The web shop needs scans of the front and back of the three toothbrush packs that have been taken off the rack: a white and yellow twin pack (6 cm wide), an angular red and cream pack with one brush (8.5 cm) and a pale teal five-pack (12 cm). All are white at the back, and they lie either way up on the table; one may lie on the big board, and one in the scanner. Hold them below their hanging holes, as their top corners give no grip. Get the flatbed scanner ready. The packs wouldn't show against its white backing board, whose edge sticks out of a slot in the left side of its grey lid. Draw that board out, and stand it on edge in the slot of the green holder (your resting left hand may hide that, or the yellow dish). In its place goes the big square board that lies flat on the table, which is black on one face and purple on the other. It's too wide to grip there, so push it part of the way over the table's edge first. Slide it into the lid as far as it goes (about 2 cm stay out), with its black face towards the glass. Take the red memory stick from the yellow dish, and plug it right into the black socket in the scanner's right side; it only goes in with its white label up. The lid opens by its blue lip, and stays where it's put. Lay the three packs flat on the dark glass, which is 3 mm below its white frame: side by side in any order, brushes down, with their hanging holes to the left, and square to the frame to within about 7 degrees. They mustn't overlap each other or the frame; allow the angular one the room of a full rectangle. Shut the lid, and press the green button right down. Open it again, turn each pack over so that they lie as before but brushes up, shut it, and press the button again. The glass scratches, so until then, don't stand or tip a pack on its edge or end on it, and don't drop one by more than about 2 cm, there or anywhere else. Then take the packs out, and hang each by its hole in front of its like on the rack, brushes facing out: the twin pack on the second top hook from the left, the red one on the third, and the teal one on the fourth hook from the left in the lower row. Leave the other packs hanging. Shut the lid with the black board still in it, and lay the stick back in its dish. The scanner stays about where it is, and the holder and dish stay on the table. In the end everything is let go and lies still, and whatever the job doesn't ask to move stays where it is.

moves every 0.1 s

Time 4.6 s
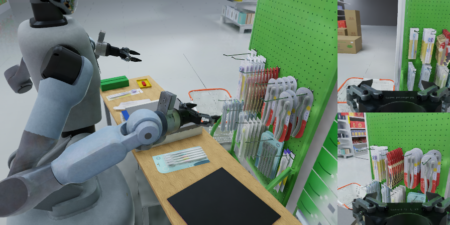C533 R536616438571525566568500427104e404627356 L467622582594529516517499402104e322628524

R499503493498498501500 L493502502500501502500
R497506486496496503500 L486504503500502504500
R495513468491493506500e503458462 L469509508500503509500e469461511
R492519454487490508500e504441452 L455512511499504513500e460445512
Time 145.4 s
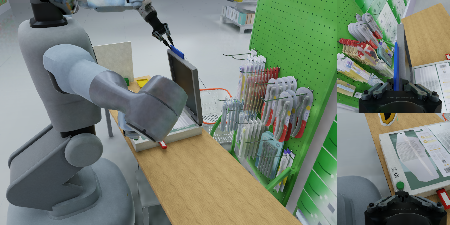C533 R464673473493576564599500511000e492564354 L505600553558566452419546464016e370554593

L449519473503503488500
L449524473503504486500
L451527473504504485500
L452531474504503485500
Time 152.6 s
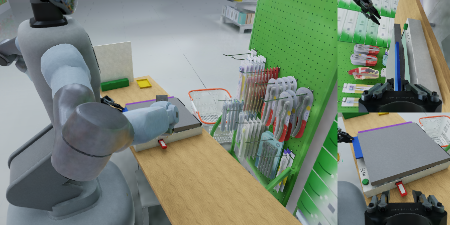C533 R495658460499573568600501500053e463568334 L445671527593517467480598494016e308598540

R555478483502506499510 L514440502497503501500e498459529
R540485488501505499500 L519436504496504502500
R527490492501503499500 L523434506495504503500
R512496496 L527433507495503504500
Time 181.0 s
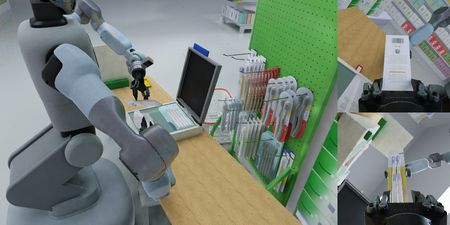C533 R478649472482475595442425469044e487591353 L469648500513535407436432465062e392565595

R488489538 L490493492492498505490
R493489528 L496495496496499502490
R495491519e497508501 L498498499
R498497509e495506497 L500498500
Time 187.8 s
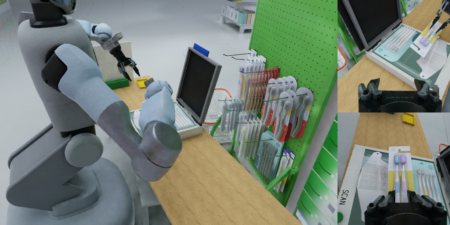C533 R488663504496573568589471536026e491602363 L457649569557574464447500415076e327577574

R510518532485501519490
R513523527485502517490
R513528514490501508490e528474539
R514528505496501500490
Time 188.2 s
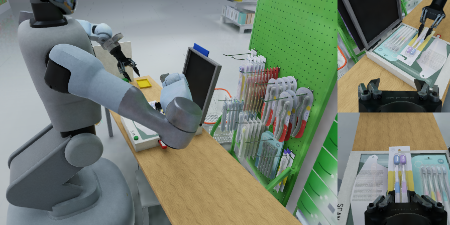C533 R490671516478581554592499538026e506596386 L456650569557574464446500416076e327576575

R503519498
R499506501
hold
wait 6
R500504501
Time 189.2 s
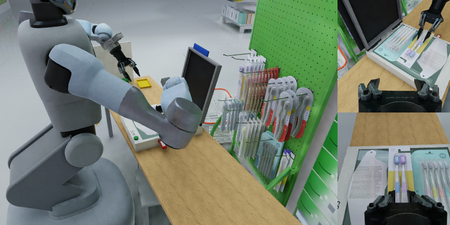C533 R491676515478582553593500538026e506597387 L457650569557574464447500416076e327576575

R500508502
R499509501
R499508500e504491503
R500509500e506488504
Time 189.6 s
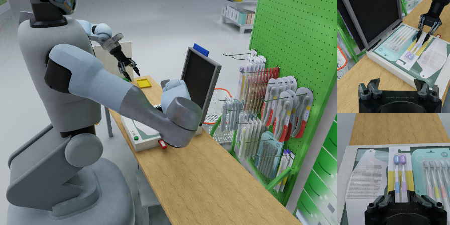C533 R491679516478582553593500538026e507597388 L457650569557574464447500416076e327576575

R501510499
R501508499
R500505499
R500502499e503491501
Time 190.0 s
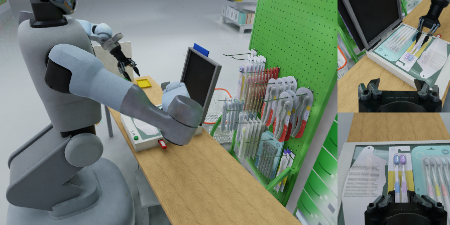C533 R491682516478582553593500537026e508596389 L457650569557574464447500416076e327576575

Re504491501
hold
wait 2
R499499500
R498498500
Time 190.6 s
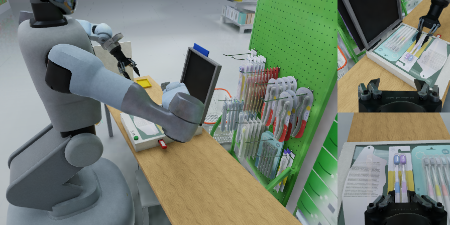C533 R491682516478582553593500537026e509593390 L457650569557574464447500416076e327576575

R497496500
R497495501e505487502
R499497501e506485503
R501500500
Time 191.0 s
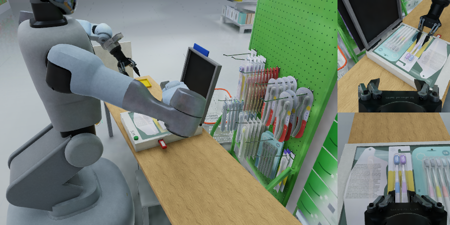C533 R490681516478582553593500537026e510590391 L457650569557574464447500416076e327576575

hold
hold
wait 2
R500502501
R501505501
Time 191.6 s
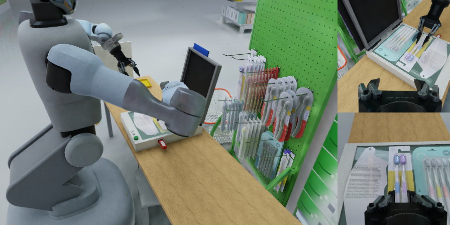C533 R490681516478582553593500538026e510590391 L457650569557574464447500416076e327576575

R501505500501500501516
R500503499500500501516e501496500
R500502498500500500514e502495501
R501500499500500499505
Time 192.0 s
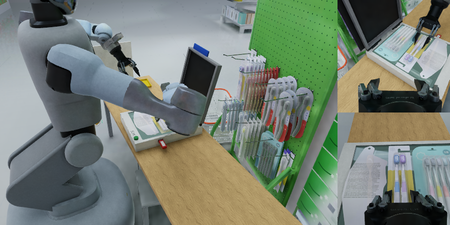C533 R491682516478581554593500538040e510589392 L457650569557574464447500416076e327576575

hold
hold
hold
R501487497
R502473496
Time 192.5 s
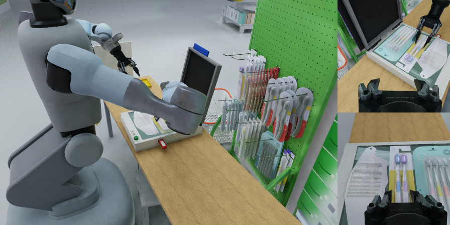C533 R490679515478582553593501538040e510588390 L457650569557574464447500416076e327576575

R499465495
R493466493
R473477482500500500540e498481482
R457485473500500500540e495485477
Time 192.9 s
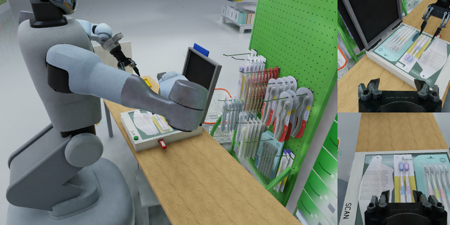C533 R485668511479582554593500536060e510582385 L457650569557574464447500416076e327576575

R454501473499499501540
R462508482500499501528
R478514491500500501517
R490514497500500501508e505492508
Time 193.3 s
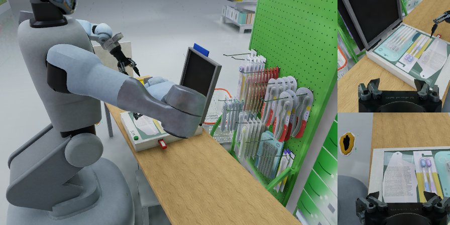C533 R473670505478582554593500537096e508583380 L457650569557574464447500416076e327576575

R498508500e506488510
R502504499
hold
hold
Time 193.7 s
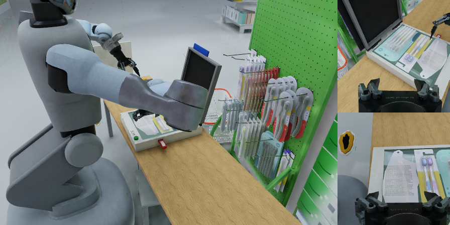C533 R473672505478582554593501536097e509580383 L457650569557574464447500416076e327576575

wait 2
R499506500500499500500
R499511501
R498515500e505496511
R498515500499499500500e505493513
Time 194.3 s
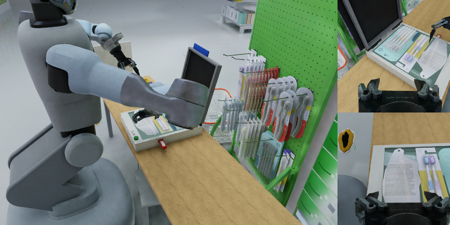C533 R472677505478581554593501538097e510580385 L457650569557574464447500416076e327576575

R500513500
R501511501
R500512501
R498514502e504498512
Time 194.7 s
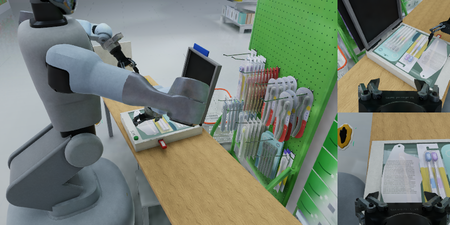C533 R472681506478582553593501538097e511580388 L457650569557574464447500416076e327576575

R499510501e504494512
R501505500
R502502500500500499460
R500500500500500500460
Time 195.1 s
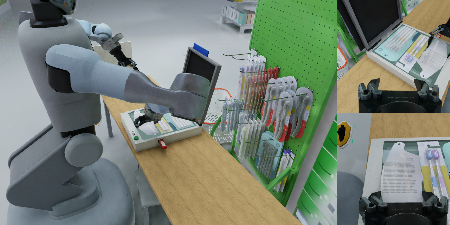C533 R472683506478582553592500538086e512579391 L457650569557574464447500416076e327576575

R499500500500500500460
R499500500500500500460
R499500500500500500460
R499500500500499500460
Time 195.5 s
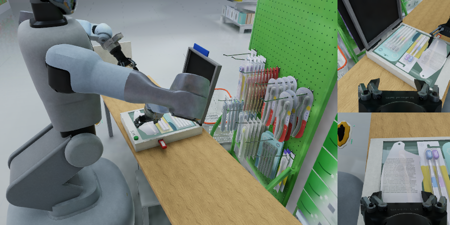C533 R472683506478582553592500538084e512579391 L457650569557574464447500416076e327576575

hold
hold
hold
hold
R500485500 L501499494497501501474
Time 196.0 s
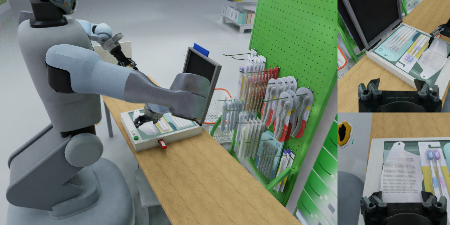C533 R471683506478582553592500539084e512579391 L457650569557574464447500416076e327576575

R500471500 L502498488495502503474
R503462496503500498490 L503496473488505506482
R505463490506500496490 L505494460482508508500
R512470474512500490490 L507494454479509509500
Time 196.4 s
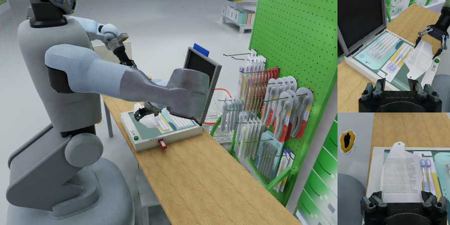C533 R475669503483579558592492538084e508572380 L459646554547569444440478423051e337571582

R517475462517500485490e464485427 L507494450477510511500
R515480452518501484490e449490418 L506495447476511512500
R514479455519500483490 L506496447476510511500
R513482458518501483490 L505496447476510512500
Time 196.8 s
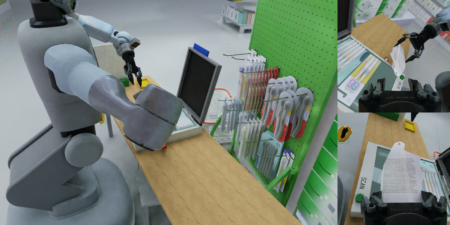C533 R483660486502563578584457532084e488568350 L462641531527549417436444447051e360563592

R514483463519501482490 L505497445475511513500
R511485467519501481490 L505500453481509510500
R512488469519502480490 L503505461487506507500
R510490473519502478490 L502504475493503503500
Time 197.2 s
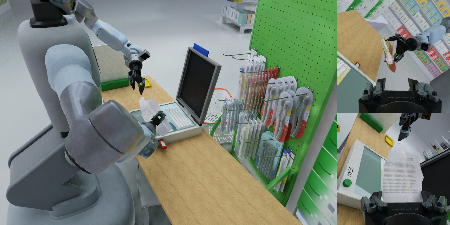C533 R488652474518533593565425514084e470568338 L463640512512529405439426470051e382563596

R509493475519502477490 L500504485
R505494480518501477490 L501502494
R504496484516500476490 L500500497
R502495489515500475490e527528521
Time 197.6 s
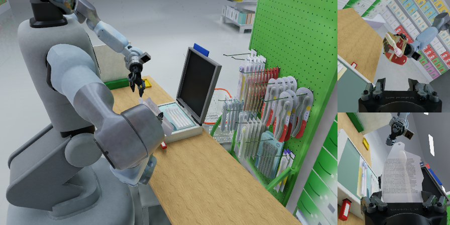C533 R491646468525502597537408492084e479571343 L463641509511528405439426471051e385564596

R500497492513499475490e519531519
R500497495511499476490
R499496500510498475490
R496495506509497474490
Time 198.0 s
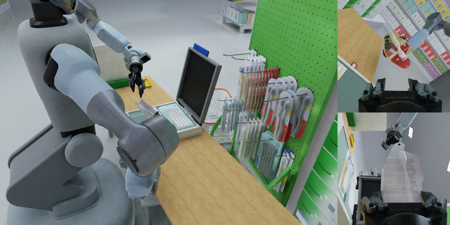C533 R490643467516474595497404474084e487584352 L463641509511528405439426471051e385564596

R493495510507497472490e505523512
R489497518505497473490e501521508
R488499524504498475490
R483500534501496478490
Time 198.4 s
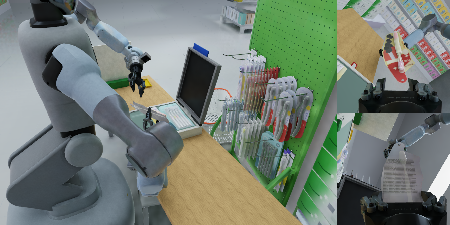C533 R484642475499465594463413467084e490592357 L464641509511528405439426471051e385564596

R480502540497496480490
R478500544496496482490e503511509
R475500546496496485490e501514508
R484499533498498490490
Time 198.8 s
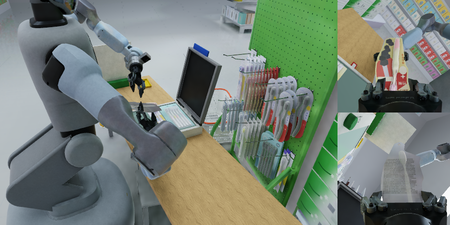C533 R475644493486474595444423470084e493595362 L464641509511528405439426471051e385564596

R489497521499498494490
R496499509
R498497503e496504497
Re495504495
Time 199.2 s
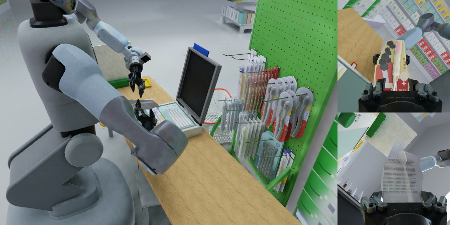C533 R473643497483475595441425470084e494596363 L464641509511528405439426471051e385564596

hold
hold
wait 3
L502502494
L503504488
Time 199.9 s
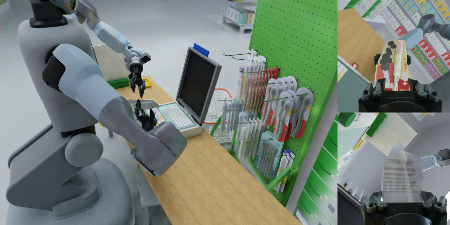C533 R473643497483475595441425470084e493597363 L464642508512528405439426471051e386564596

L502504483
L503503483
L502504481
L502505480
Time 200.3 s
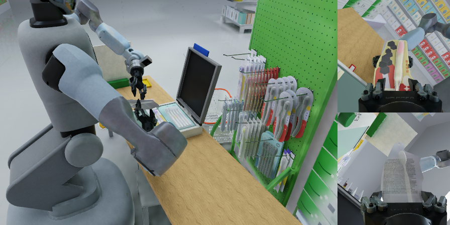C533 R473643497483475595441425470084e493597363 L466644501512528405439426471051e389565596

L500504484
L500502489
L500501493
L500501494
